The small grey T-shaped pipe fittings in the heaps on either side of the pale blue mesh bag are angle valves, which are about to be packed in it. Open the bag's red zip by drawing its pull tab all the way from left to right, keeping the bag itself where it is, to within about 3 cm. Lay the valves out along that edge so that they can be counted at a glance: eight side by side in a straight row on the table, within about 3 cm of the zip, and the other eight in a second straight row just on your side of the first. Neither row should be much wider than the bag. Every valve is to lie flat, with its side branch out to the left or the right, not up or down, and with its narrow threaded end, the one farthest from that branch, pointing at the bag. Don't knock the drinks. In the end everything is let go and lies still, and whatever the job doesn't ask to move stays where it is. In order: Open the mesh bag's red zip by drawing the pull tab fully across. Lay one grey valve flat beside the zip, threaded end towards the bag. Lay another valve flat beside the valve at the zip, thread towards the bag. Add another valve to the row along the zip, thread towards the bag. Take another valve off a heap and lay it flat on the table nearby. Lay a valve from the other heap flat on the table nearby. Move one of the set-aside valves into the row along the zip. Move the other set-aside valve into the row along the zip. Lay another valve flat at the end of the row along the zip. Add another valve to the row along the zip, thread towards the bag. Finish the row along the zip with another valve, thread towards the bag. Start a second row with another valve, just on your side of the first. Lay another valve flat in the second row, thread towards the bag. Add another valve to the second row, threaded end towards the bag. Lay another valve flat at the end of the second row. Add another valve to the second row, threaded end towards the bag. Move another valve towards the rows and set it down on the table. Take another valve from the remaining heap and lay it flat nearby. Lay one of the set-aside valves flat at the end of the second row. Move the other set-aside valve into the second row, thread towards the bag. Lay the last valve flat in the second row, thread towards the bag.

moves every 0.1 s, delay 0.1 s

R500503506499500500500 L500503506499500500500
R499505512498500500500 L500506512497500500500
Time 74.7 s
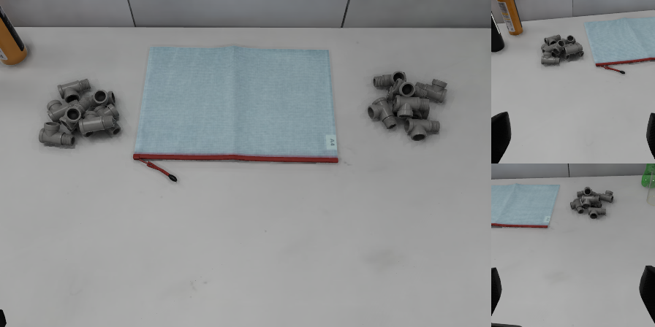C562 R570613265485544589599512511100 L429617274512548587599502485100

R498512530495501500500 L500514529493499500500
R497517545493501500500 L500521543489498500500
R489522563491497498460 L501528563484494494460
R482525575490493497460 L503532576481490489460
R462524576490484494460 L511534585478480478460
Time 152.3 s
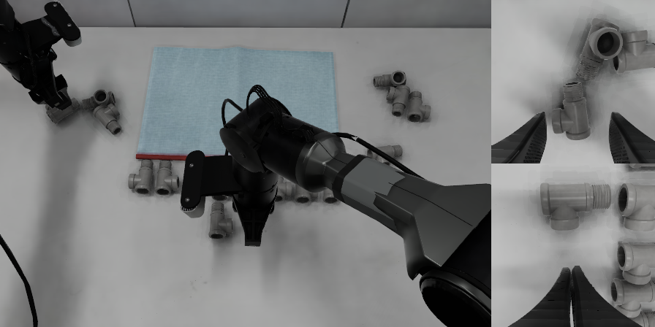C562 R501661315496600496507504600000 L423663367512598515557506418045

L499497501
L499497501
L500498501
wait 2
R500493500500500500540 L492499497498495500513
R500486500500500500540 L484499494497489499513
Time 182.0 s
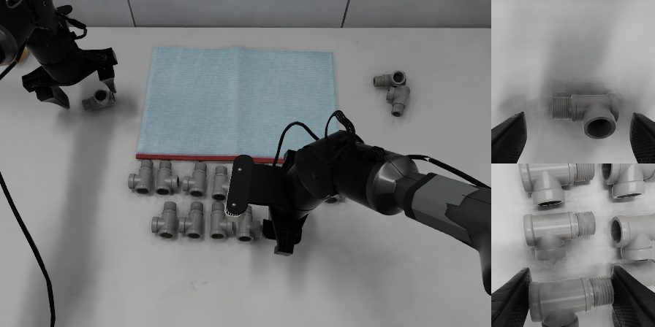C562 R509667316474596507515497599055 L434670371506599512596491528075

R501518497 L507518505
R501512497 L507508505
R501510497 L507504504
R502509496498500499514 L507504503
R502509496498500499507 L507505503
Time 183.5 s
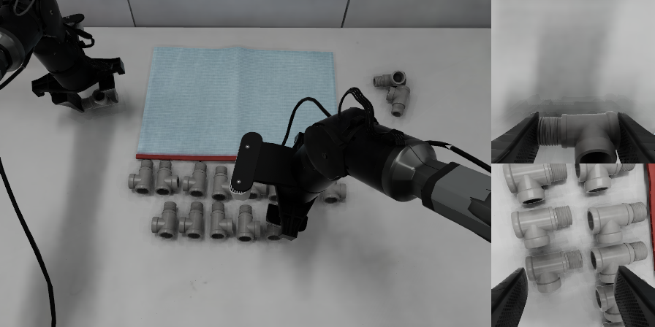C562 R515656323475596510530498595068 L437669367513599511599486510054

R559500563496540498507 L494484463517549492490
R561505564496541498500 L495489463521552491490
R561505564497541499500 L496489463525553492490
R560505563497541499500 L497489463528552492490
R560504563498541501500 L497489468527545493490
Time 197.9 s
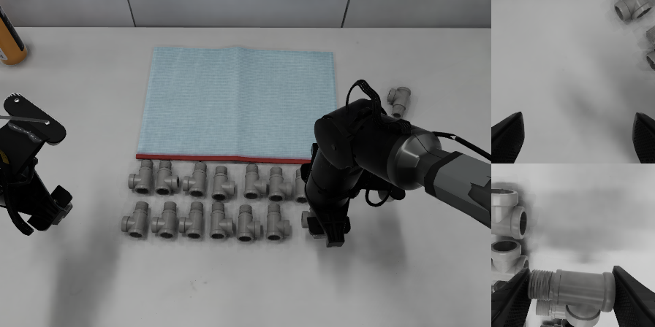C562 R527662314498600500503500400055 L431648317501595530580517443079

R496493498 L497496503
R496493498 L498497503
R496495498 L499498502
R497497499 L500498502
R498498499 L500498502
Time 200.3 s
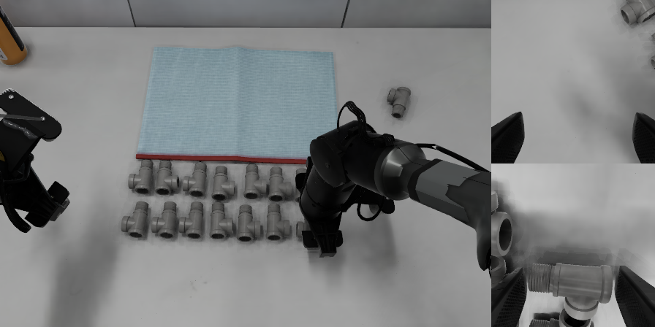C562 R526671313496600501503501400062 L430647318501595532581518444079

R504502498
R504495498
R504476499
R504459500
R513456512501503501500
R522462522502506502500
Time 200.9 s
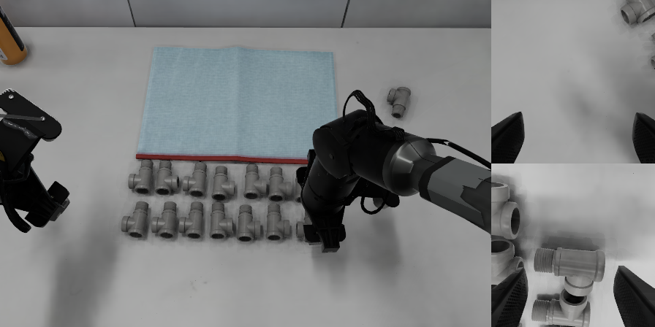C562 R526662314495600502503502400061 L430647318501595532581518444079

R538478540503509505515
R548490553503511507515
R555497562504512509507
R557501565504513509500
R558503565503513510500
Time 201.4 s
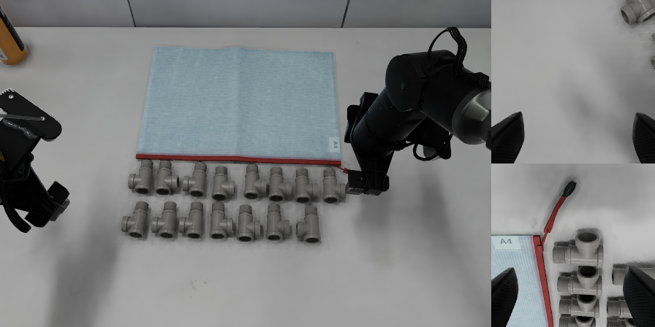C562 R545656336486598510485508401075 L430647318501595532581518444079

R557503565503513511500
R555503562502512511500
R554503560502511511500
R543503547501509509500
R533503534500507507500
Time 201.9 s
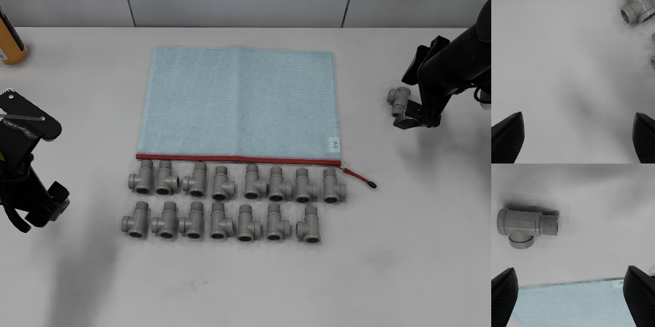C562 R567656361475595519467511406075 L430647318501595532581518444079

R519503517499504505500
R507503506498501503500
R502503500
R501503499
R501502499
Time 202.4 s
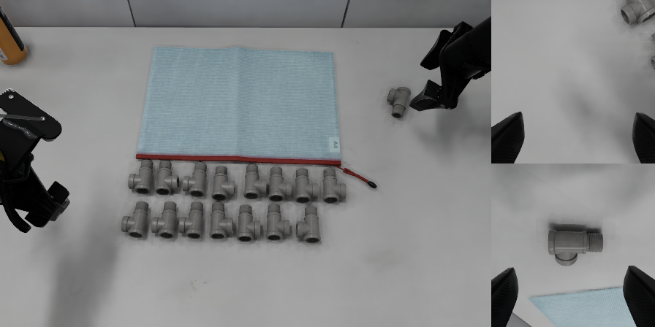C562 R573657367471593521462509408075 L430647318501595532581518444079

R501503499
R501502499
hold
hold
hold
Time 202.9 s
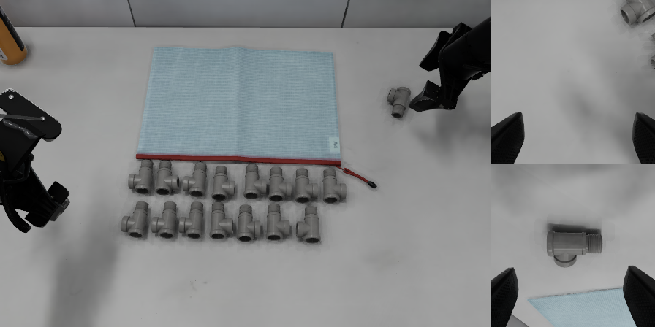C562 R573657367471594521462508408075 L430647318501595532581518444079

hold
R495514500
R490527502499501500500
R487537505
R485542509
R487531510
R491520508
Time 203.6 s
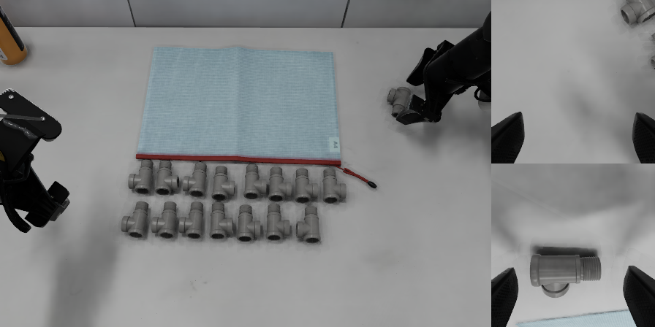C562 R570669367471594517461505408075 L430647318501595532581518444079

R495510506503501499500
R497504506503501499500
R498503505
R498503504
R498502504502500500460
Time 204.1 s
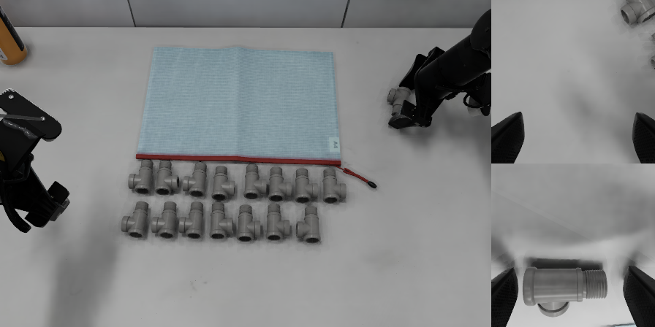C562 R569672368471594518461505408075 L430647318501595532581518444079

R498502504502500500460
R498503503502500499460
R499503502501500499460
R501494500501500499460
R503486498500500499460
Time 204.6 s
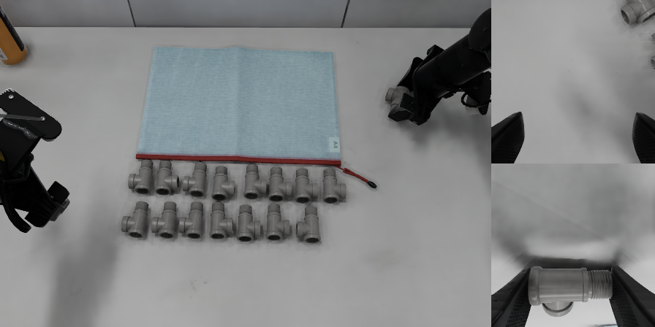C562 R569672369471594520461507408053 L430647318501595532581518444079

R502474491502492497490
R501461486504485494490
R495465477507469488490
R488475471509457484490
R483487466509447481490
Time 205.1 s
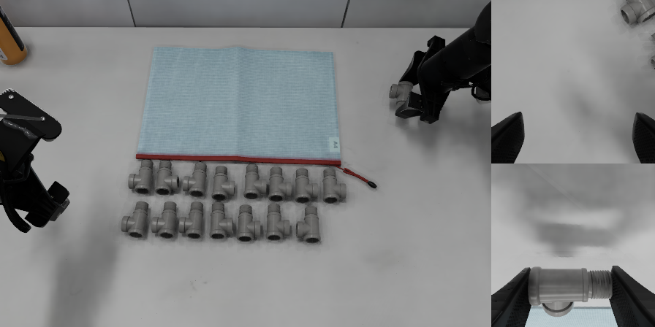C562 R568664365474595519481514403053 L430647318501595532581518444079

R482492465509443480490
R483491467509441481490
R484490469508440482490
R484490470507440483490
R483490470505440483490
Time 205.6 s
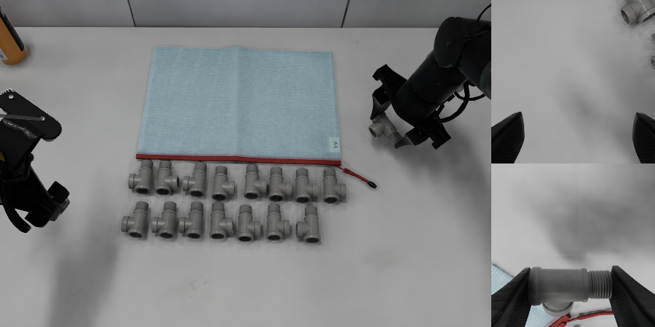C562 R558664350485598510562517423053 L430647318501595532581518444079

R483491470503439484490
R484491470502439485490
R484491469499439486490
R484491468498439486490
R484492467495439487490
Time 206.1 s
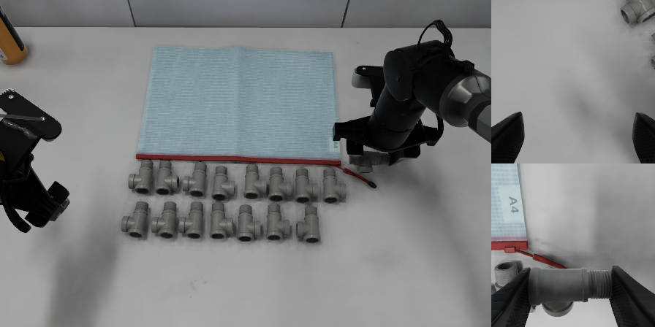C562 R548663336499600503600500509053 L430647318501595532581518444079

R485492466493439487490
R485492465490440488490
R486492465489440488490
R486492465487441489490
R486492466486442490490
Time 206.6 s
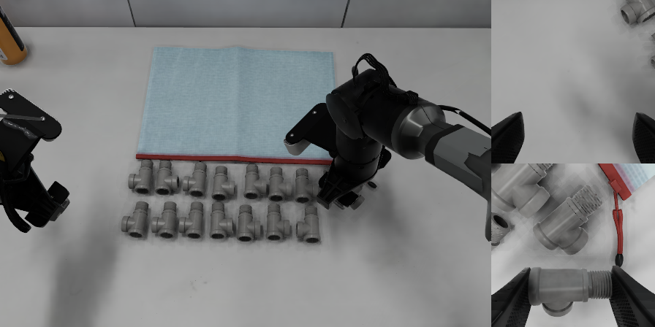C562 R539662324512599496563495577053 L430647318501595532581518444079

R490492472488452492490
R493492477491461494490
R499492487495477496490
R502492493498488497490
R505492498499496498490
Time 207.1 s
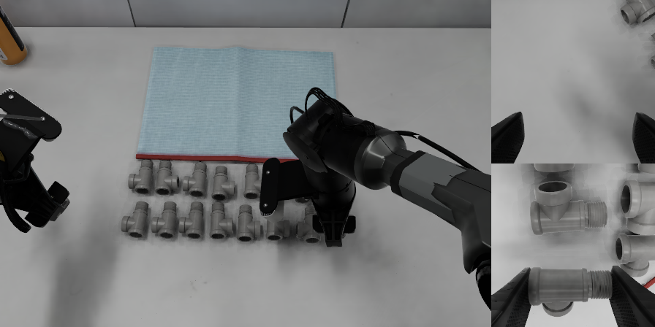C562 R532662314522597493510505599053 L430647318501595532581518444079

R505492499
R505492499
R505492499
R504493500
R503496501
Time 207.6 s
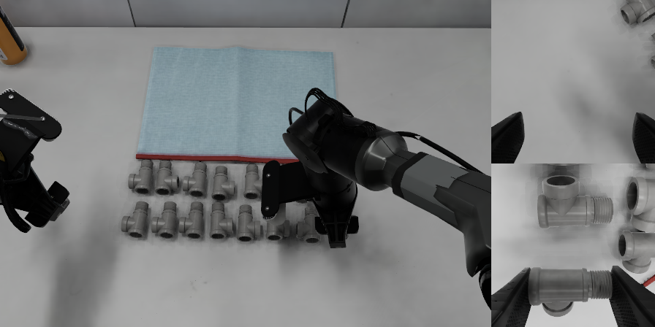C562 R533661314524597492508506600053 L430647318501595532581518444079

R502498501
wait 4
R499503501500499500490
R498506502499498499490
R498517502
R498528502498499499490
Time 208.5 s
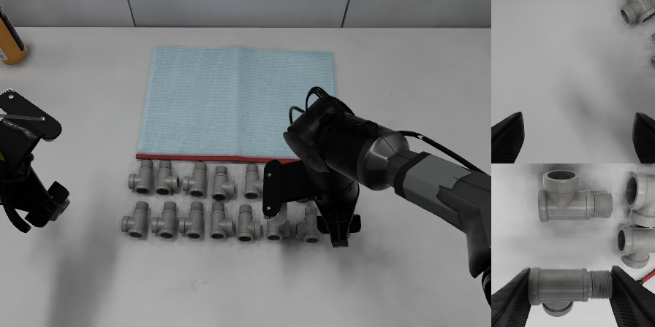C562 R533661314524597492507506600053 L430647318501595532581518444079

R499532501
R499532501
R499525500
R500518499
R500513499
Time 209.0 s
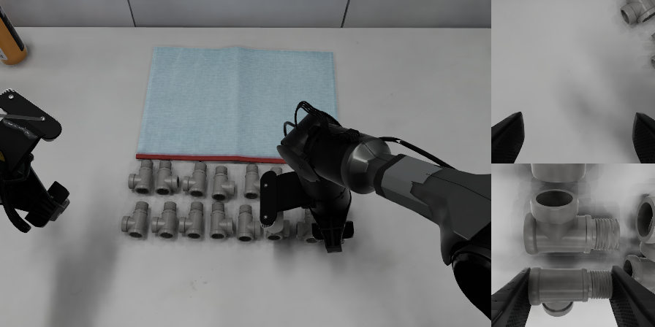C562 R533670314525596491505508600053 L430647318501595532581518444079

R500510499
R500509499499501500514
R500509499499501500507
R500509499
R500507499
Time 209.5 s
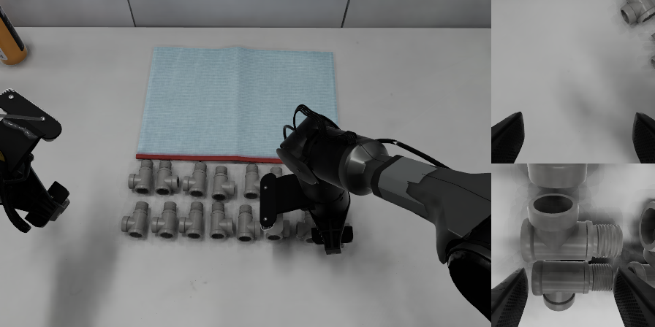C562 R533671314525596491505508600060 L430647318501595532581518444079

R500498499
R501489499
R501471500501501501500
R502453501503501501500
R510447503507508503500
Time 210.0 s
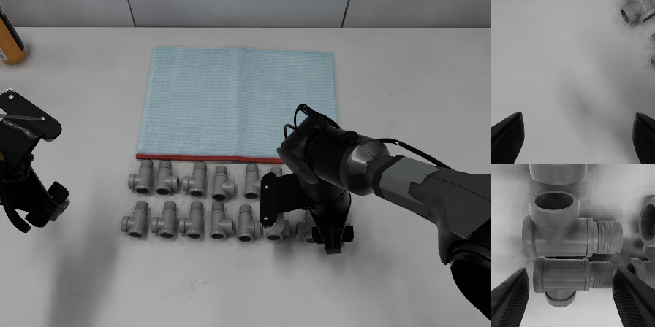C562 R533668314525596492506507600060 L430647318501595532581518444079

R519450503510515505500
R537462502515529509520
R551471501518539512520
R557476503521545516510
R557476506524547520500
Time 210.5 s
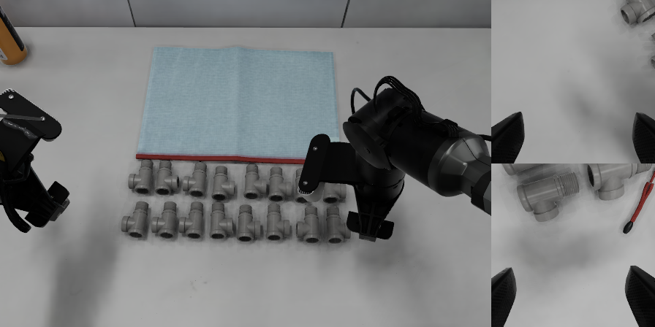C562 R550650315514599505544489589079 L430647318501595532581518444079

R549478506522542521500
R541480506518536520500
R525486505512524515500
R513490504508514510500
R504494503505507505500
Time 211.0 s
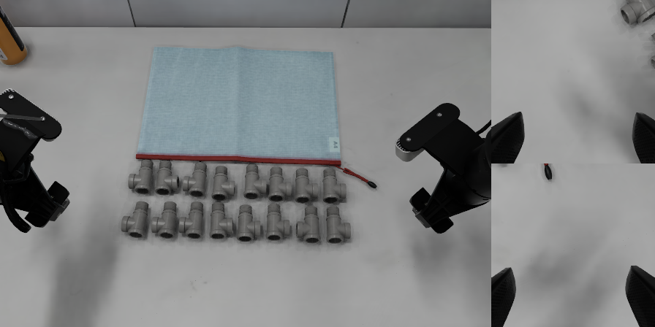C562 R567644315500597524582486556079 L430647318501595532581518444079

R500495502503503503500
R500496502502502502500
R499496502
R499496502
R499496502
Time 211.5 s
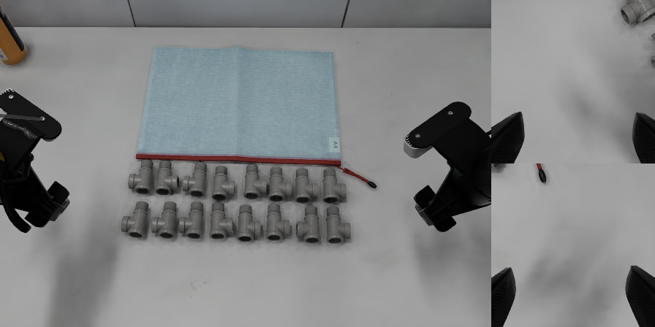C562 R567644315499597525583487554079 L430647318501595532581518444079

R499496502
R499497501
R499498501
hold
hold
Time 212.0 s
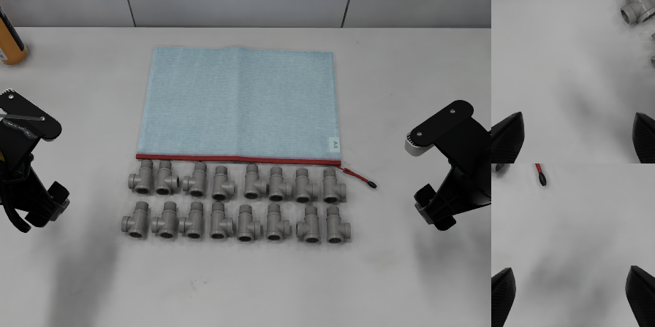C562 R567643315498596526584487553079 L430647318501595532581518444079

hold
hold
hold
hold
hold
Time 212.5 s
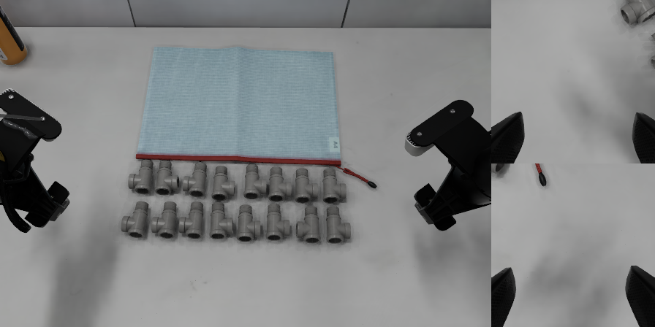C562 R567643315498596526584487553079 L430647318501595532581518444079

hold
hold
hold
hold
hold
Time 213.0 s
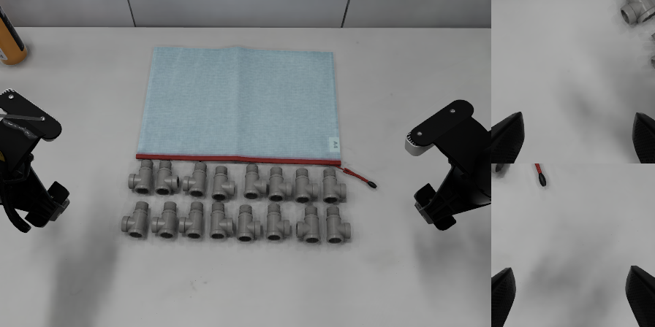C562 R567643315498596527584487553079 L430647318501595532581518444079

done
